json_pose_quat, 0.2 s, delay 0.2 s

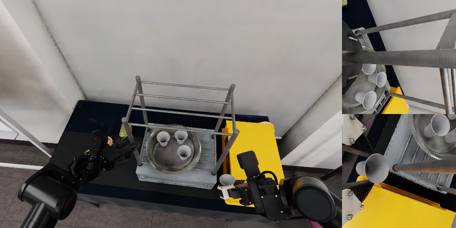R 401 -206 218, 35 13 -93, 36 -93 0, 52. L 493 192 349, 74 -47 -47, -53 -85 0, 18. Camera 152 3 1051, 57 7 -82, 12 -99 0
{"right": {"position": [0.401, -0.206, 0.218], "rotation": [0.034, -0.965, -0.180, -0.186], "gripper": 0.052}, "left": {"position": [0.493, 0.192, 0.349], "rotation": [0.143, 0.824, -0.238, 0.493], "gripper": 0.018}}

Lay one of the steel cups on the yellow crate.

{"right": {"position": [0.408, -0.229, 0.212], "rotation": [0.028, -0.972, -0.169, -0.158], "gripper": 0.011}, "left": {"rotation": [0.144, 0.824, -0.239, 0.493], "gripper": 0.000}}
